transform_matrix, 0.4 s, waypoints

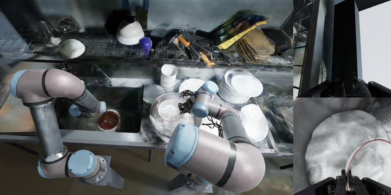R 370 -229 80, 3 29 -96, 10 95 30, 7. L 545 540 308, 44 25 86, -89 0 46, 21. Camera -131 -24 1002, 55 4 -83, 6 -100 -1
right matrix: -0.994 0.104 0.029 0.370 0.108 0.950 0.294 -0.229 0.003 0.295 -0.955 0.080; gripper: 0.007
left matrix: -0.114 -0.890 0.442 0.545 0.967 0.003 0.255 0.540 -0.228 0.457 0.860 0.308; gripper: 0.021

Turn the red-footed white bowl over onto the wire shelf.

right matrix: -0.994 0.104 0.032 0.364 0.109 0.950 0.294 -0.235 0.000 0.296 -0.955 0.158; gripper: 0.000
left matrix: -0.114 -0.889 0.444 0.545 0.967 0.003 0.255 0.540 -0.228 0.458 0.859 0.308; gripper: 0.022
